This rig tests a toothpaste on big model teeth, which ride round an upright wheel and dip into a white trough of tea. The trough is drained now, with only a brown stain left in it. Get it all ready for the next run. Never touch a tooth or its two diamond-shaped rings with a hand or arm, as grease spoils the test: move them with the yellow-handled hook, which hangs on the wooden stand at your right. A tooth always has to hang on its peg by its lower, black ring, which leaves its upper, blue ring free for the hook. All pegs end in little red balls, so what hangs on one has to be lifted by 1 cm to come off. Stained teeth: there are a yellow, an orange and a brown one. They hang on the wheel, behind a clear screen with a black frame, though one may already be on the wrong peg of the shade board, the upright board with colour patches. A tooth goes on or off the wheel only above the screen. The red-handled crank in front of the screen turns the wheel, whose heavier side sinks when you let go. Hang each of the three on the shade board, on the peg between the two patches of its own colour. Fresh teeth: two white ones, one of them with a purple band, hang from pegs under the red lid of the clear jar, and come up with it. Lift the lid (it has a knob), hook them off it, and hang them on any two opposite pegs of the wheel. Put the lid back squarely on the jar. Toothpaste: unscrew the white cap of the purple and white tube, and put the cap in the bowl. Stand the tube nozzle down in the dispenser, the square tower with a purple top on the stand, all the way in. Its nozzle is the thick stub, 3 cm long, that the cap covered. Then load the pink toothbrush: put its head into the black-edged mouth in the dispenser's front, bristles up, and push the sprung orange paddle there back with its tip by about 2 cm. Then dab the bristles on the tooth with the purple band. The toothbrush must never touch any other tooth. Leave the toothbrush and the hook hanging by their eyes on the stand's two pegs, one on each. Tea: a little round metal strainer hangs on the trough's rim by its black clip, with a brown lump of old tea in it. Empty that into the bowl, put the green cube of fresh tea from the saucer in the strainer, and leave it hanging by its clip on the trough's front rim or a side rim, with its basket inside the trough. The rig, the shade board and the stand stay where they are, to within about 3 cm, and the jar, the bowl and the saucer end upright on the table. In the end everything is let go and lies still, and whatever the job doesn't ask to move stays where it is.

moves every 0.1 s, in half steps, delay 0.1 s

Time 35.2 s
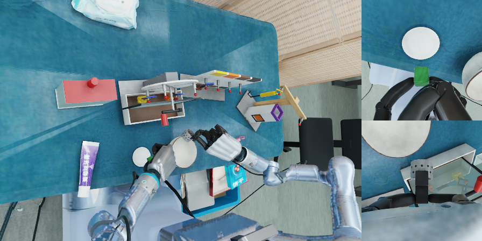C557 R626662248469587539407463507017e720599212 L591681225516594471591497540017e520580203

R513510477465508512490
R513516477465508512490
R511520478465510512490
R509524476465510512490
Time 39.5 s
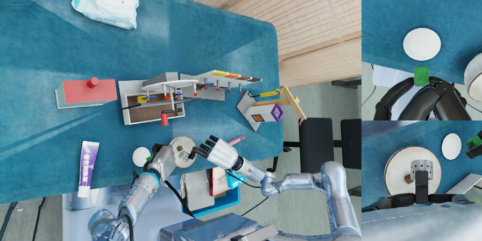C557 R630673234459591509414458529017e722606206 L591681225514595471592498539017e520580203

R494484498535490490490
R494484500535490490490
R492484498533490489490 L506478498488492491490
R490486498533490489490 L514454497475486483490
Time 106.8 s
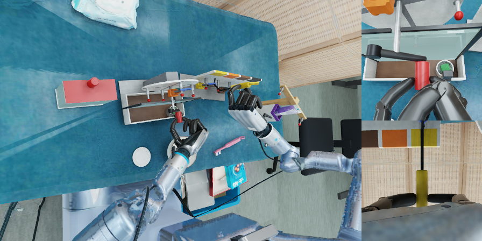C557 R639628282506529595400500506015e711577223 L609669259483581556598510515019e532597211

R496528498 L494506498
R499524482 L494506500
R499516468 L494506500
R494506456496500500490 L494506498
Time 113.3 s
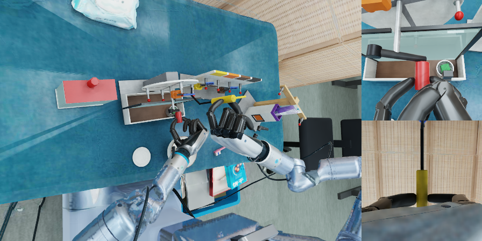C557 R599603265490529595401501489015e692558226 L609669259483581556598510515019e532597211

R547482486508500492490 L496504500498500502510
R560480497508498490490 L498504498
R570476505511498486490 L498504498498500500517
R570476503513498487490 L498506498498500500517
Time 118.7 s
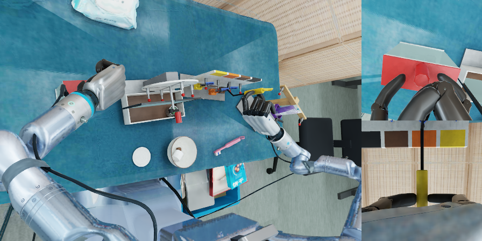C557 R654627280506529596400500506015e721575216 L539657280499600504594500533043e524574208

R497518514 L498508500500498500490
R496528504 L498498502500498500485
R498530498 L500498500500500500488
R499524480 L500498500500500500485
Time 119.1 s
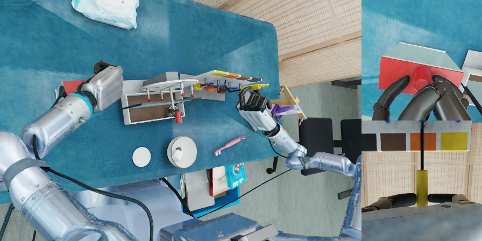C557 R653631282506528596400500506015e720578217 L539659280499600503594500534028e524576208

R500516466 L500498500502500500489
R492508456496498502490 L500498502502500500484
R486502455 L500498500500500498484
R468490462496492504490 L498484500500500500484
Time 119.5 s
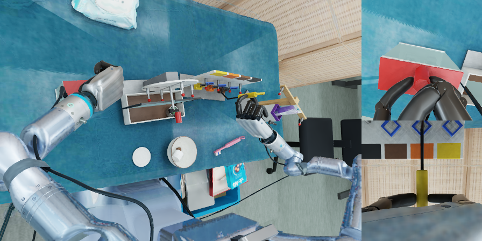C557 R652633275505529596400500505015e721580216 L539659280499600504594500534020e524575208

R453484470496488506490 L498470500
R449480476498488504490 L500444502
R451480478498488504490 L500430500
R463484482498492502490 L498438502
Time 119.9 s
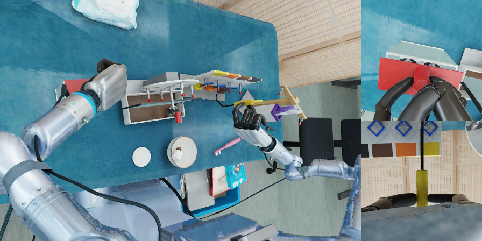C557 R644629269497531595400496498015e720579217 L539651280498600504594500534020e524569207

R463486482498492502490 L500440502
R457486482498490504490 L500432498
R461486484500492504490 L500434502
R459488484500492504490 L500436500
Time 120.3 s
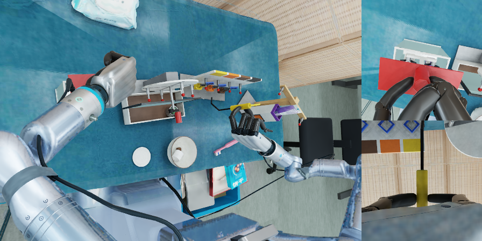C557 R636626266491531595400494492015e718578219 L539638280498600504594500534020e525559205

R455488482500492504490 L502432498
R459490484500492502490 L502436502
R453488482500490502490 L514446503504492492490
R443484481502490504490 L526450503507484484490
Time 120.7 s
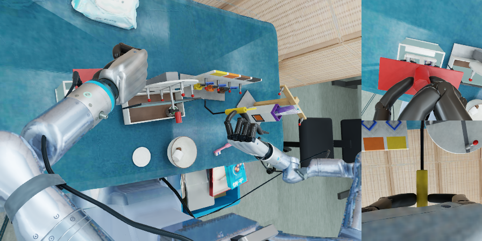C557 R628623262485530594401491487015e715578221 L540626280499600504594499535020e527551203

R435482477502488506490 L543454512507478484490
R437484477502488504490 L553462518507478486490
R437482479506490504490 L563468521502480492490
R435484481506490504490 L561474521498480496490
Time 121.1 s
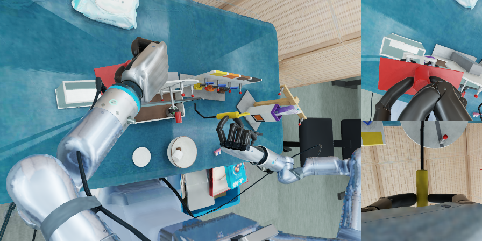C557 R616618258477527593403488479015e709580224 L549619282508599509587489548020e529541198

R435486481508488504490 L567476517496482502490
R435484483510490502490 L566480511494480508490
R433486483512490503490 L558484503493482512490
R433486483512488503490 L548490494491484514490
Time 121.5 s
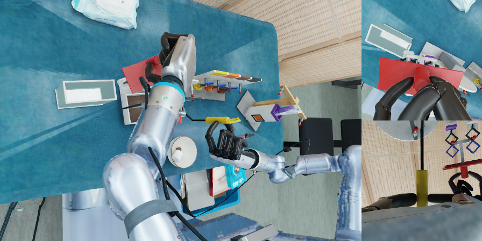C557 R603615255469520593405487471015e702582227 L561615285503600506580494560020e535533194

R435486483514488501490 L524496495496490510490
R433484483518490501490 L510494498
R433486485522490499490
R439490485524488499490 L502496500
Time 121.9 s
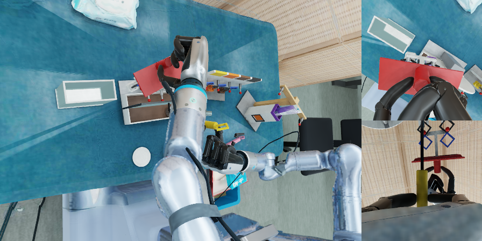C557 R590611252463508592407490463015e693585229 L566615284497600503576501565020e538529192

R458494490516492499490 L502496500
R466496496512494499490 L502496500
R466496502514496499490 L502496500
R468498503514496499490 L502496500
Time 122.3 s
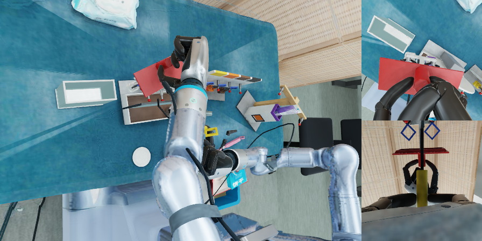C557 R581609251458496591409495458015e686586229 L566615284497600503576500565020e538529192

R474498501510496498490 L502496502
R482500505 L502496502
R486502509 L502496502
R490502510 L502496502
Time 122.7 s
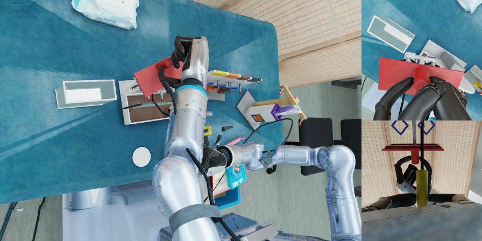C557 R577609253457491590410498456015e682586230 L566615284497600503576500565020e538529192

R490502510 L502496502
R490502510 L502496502
R490502508 L502496502
R492502504
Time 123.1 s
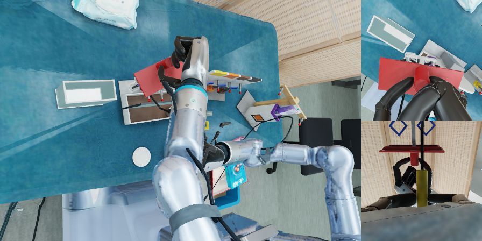C557 R576609255457491590410498456015e680586230 L566615284497600503576500565020e538529192

R494502500
R496500498
R498500498
R498502498
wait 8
R489498514500496500490
R481494529502492500490
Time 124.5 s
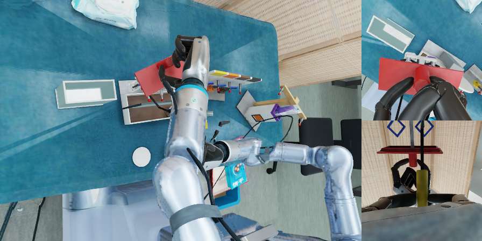C557 R575609256456492589411498455015e679586229 L566614285497600503576500565020e538529192

R483482531
R485478525
R491472514
R498468508
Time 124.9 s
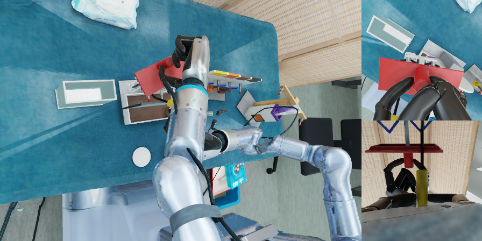C557 R571606261453491588412499453015e675585229 L566614285497600503576500565020e538529192

R502472500
R504476494
R513484479
R522490467
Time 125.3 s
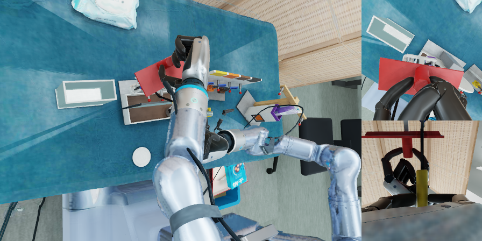C557 R572601260453490588412499452015e677581230 L566614285497600503576500565020e538529192

R533500469494506502490
R541502478492510504490
R551506488490518508490
R560508497486524509490
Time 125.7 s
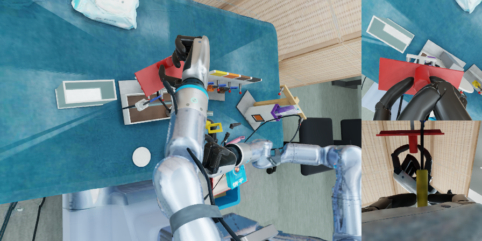C557 R578601253457491590410496457015e684581230 L566614285497600503576500565020e538529192

R564512499482526507490
R560506501484526505490
R538504502488516505490
R532506505490514500490
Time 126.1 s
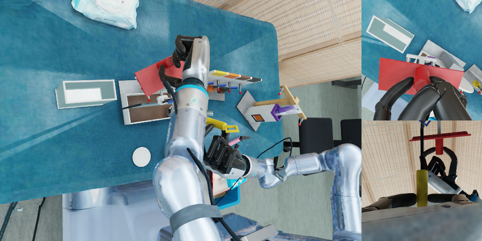C557 R590602253473498596404489473015e693586228 L566614285497600503576500565020e538529192

R534506508494516494490
R532506507494512492490
R528506505494510494490
R518504505496508496490
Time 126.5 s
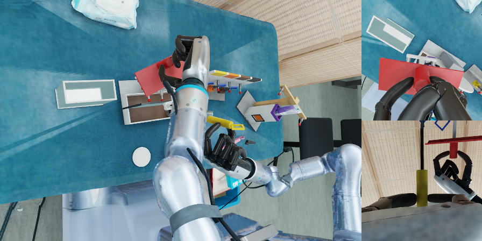C557 R596603253482503598402492483015e697586228 L566614285497600503576500565020e538529192

R512504505498504496490
R514504507500504496490
R516508507500504494490
R514510507500504494490
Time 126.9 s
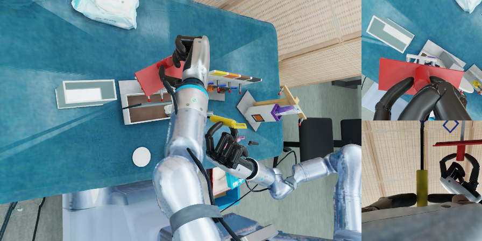C557 R598604254485504599401495486015e699585227 L566614285497600503576500565020e538529192

R514510507500504492490
R512508507498504494490
R508504504
R504502502
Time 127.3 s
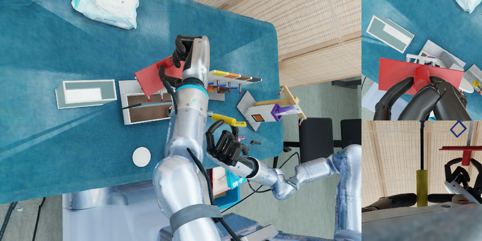C557 R600606255488505599401499488015e700584227 L566614285497600503576500565020e538529192

R504502502
R504502502
hold
hold
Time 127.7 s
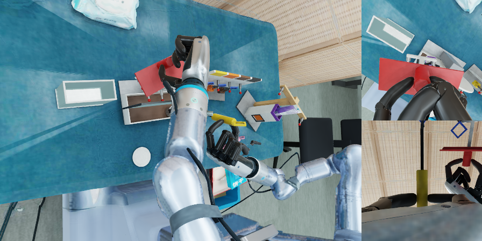C557 R600606255488505599401499488015e700584227 L566614285497600503576500565020e538529192

hold
hold
hold
hold
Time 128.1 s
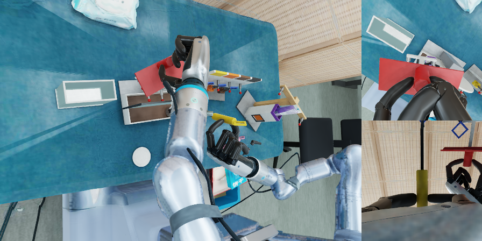C557 R601606255488505599401499488015e700584227 L566614285497600503576500565020e538529192

hold
hold
hold
hold
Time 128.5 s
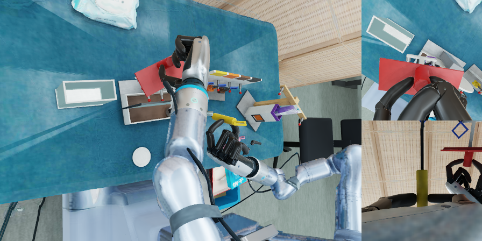C557 R601606255488505599401499488015e700584227 L566614285497600503576500565020e538529192

hold
hold
hold
hold
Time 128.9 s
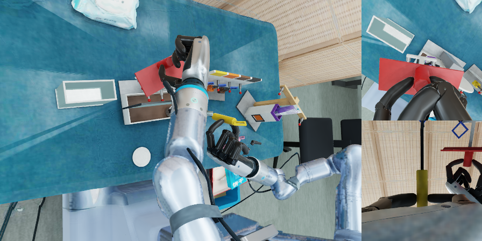C557 R601606255488505599401499488015e700584227 L566614285497600503576500565020e538529192

hold
hold
hold
hold
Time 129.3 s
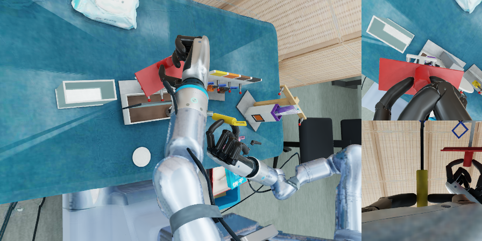C557 R601606255488505599401499488015e700584227 L566614285497600503576500565020e538529192

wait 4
R497500514
R495500528
R494496534500500498490
R493494532
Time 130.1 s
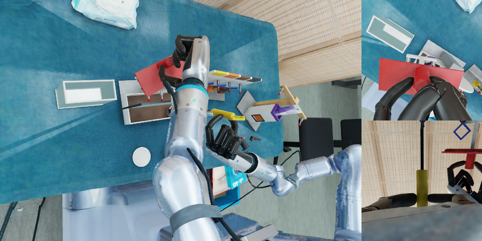C557 R601607259488506599401499488015e700583227 L566614285497600503576500565020e538529192

R495500526
R495508518500502500490
R496518508
R496526500
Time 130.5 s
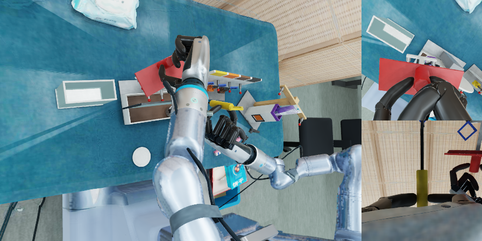C557 R600608263489506599401500489015e699582227 L566614285497600503576500565020e538529192

R501526488
R503524478
R504514466
R504508458498498502490
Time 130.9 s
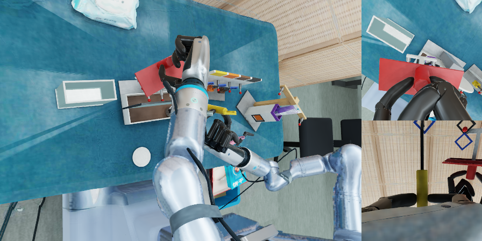C557 R600612260489505599401500489015e699587227 L566614285497600503576500565020e538529192

R493502472492488510490
R483496485485480517490
R480488497499476514490
R476484499510472510490
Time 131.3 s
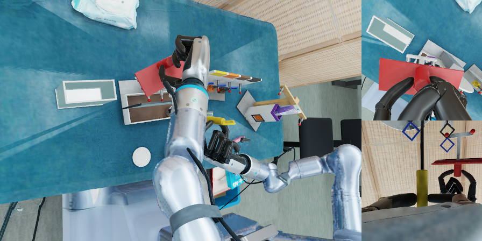C557 R598613255478511597403491479015e699588227 L566614285497600503576500565019e538529192

R472482505520472503490
R470482507528474497490
R471486515524480495490
R475488517518486495490
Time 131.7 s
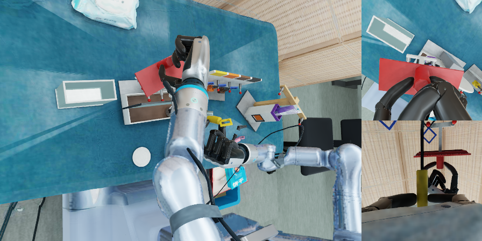C557 R592610256460499591409494460015e695585228 L566614285497600503576500565019e538529192

R479490515514490497490
R488494507508494498490
R490496506
R490498508
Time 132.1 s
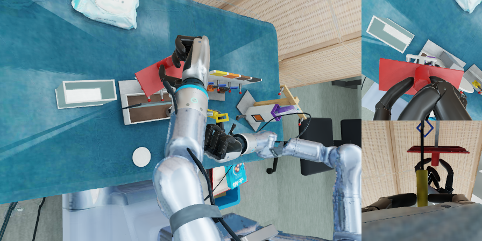C557 R589609259454493589411500454015e691583229 L566614285497600503576500565019e538529192

R489498512
R489496512
R490496510
R490496508
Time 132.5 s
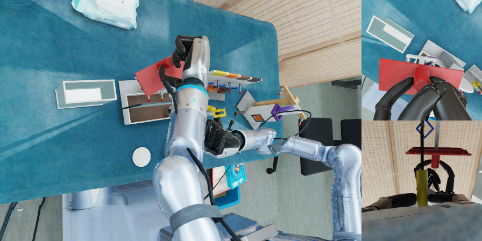C557 R588609262454493589411500454015e689583229 L566614285497600503576500565019e538529192

R494496502
R496494498
R496494498
R496496498
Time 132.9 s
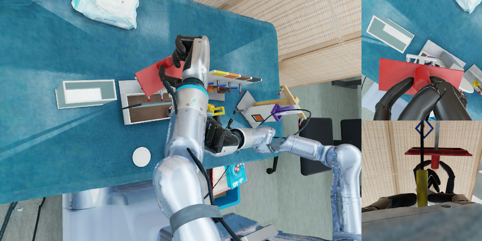C557 R587609263454493589411500454015e688584230 L566614285497600503576500565019e538529192

R498496500
R498496500
R498496498
R498496498
R496496498
R498496500
R498496500
R498496500
R498496498
R498496498
R498496500
R498496500
R498496500
R498496498
R498496498
R498496500
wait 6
R491498516500496502490
R485496531502494504490
R485488531
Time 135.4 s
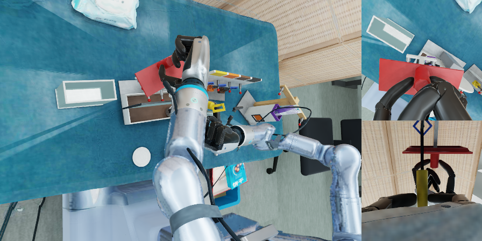C557 R586608265453493588412498452015e686584230 L566614285497600503576500565019e538529192

R485482523
R491474512
R496470504
R502476496
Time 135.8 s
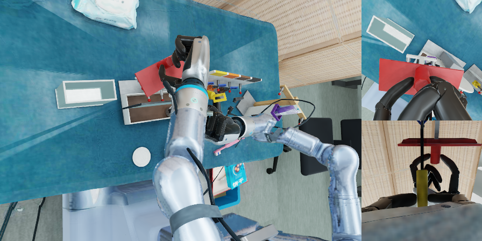C557 R584604269452491587413498451015e683583230 L566614285497600503576500565019e538529192

R506480490
R515490477
R526496467
R530502467490502504490
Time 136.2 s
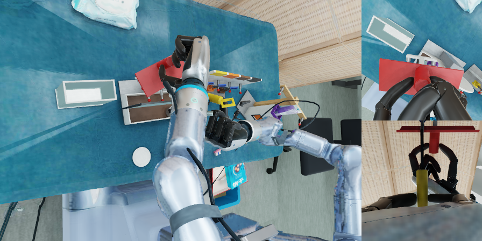C557 R585600265451491587413499451015e687579230 L566614285497600503576500565019e538529192

R531500471484502507490
R533494473475504513490 L484508495498500492490
R533488475471506517490 L468518493497498486490
R533492479467508517490 L450532492495500484490
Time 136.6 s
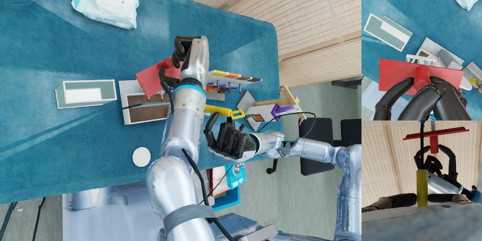C557 R592600259453500588412487454015e694579229 L565615284502600503576497565019e537530192

R535498482465510514490 L452534490495504480490
R535498484470516507490 L449540488500516492490
R535498486474520499490 L453542488504528498490
R528502491488522489490 L457544488504532504490
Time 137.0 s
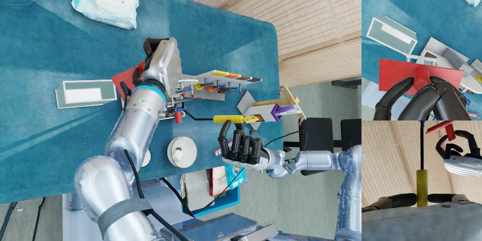C557 R598598254461516591410471467015e701580227 L554622282511599501580491559019e532538197

R524506495503522480490 L454546490506532510490
R522510497511520476490 L458546490503528512490
R520508497517518477490 L456546490503526512490
R520508497519516477490 L462546490504522510490
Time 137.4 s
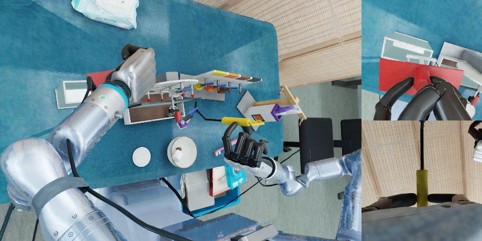C557 R603598253479514597403485481015e704577226 L545631281504600503591496540019e527551203

R520510497519514477490 L466550490502518508490
R510508496511508486490 L484556493500510504490
R502504498 L496560496
L502538498
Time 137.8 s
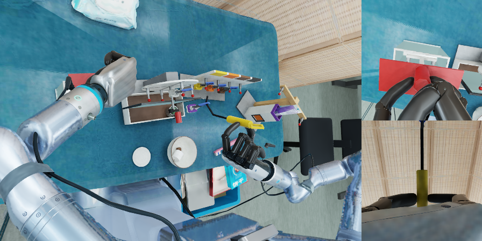C557 R606599253488505599401499488015e705576226 L539641280499600504595500531019e525563206

L500528500
L502530502
L502534498
L500524500
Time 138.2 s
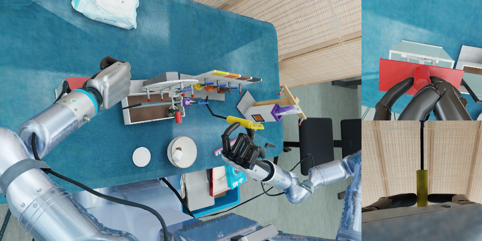C557 R606599253488505599401499488015e705576226 L539649279499600504595500531019e524569207

L500514502
L502512502
L502512502
L502514500
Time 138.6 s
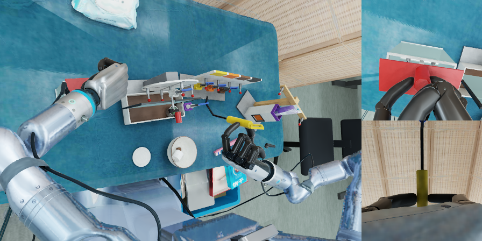C557 R606599253488505599401499488015e705576226 L539652280499600504595500531019e524572208

L500514500
L500514500
L502510500
L502504500
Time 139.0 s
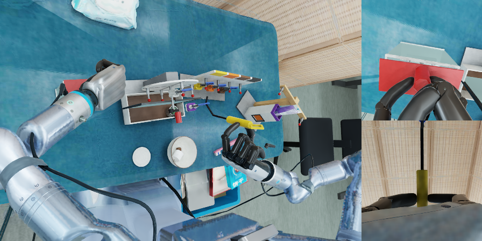C557 R606599253488505599401499488015e705576226 L539655279499600503595500531019e524575208

hold
hold
hold
hold
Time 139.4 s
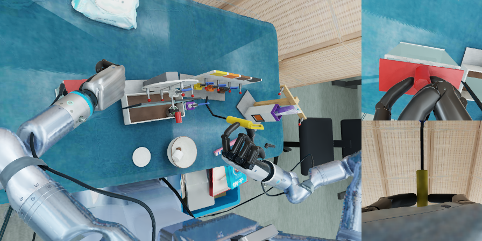C557 R606599253488505599401499488015e705576226 L539655280499600504595500531019e524575208

hold
hold
L500506502
L500512502498502498490
